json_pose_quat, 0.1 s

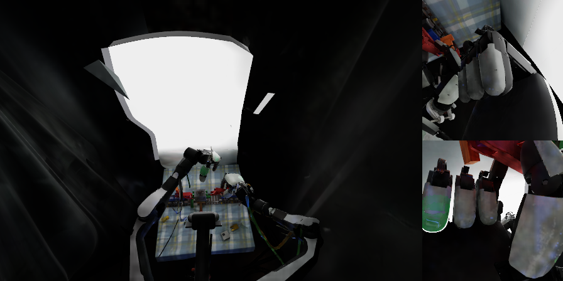R 498 -87 96, 1 90 -44, -100 2 2, 18, tips 53 100 64, 60 57 69, 27 85 -6, 44 78 -15, 57 75 -29. L 549 -15 197, -51 -19 -84, 77 -54 -34, 89, tips 32 -132 74, 37 -16 84, 19 -77 4, 34 -75 -9, 48 -74 -22. Camera -47 -45 1183, 64 0 -77, -3 -100 -3
{"right": {"position": [0.498, -0.087, 0.096], "rotation": [0.374, -0.590, 0.609, 0.377], "gripper": 0.018, "thumb": [0.053, 0.100, 0.064], "index": [0.060, 0.057, 0.069], "middle": [0.027, 0.085, -0.006], "ring": [0.044, 0.078, -0.015], "little": [0.057, 0.075, -0.029]}, "left": {"position": [0.549, -0.015, 0.197], "rotation": [0.044, -0.833, -0.476, 0.279], "gripper": 0.089, "thumb": [0.032, -0.132, 0.074], "index": [0.037, -0.016, 0.084], "middle": [0.019, -0.077, 0.004], "ring": [0.034, -0.075, -0.009], "little": [0.048, -0.074, -0.022]}}

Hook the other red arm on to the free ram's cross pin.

{"right": {"position": [0.496, -0.080, 0.092], "rotation": [0.340, -0.608, 0.628, 0.346], "gripper": 0.000}, "left": {"gripper": 0.095}}
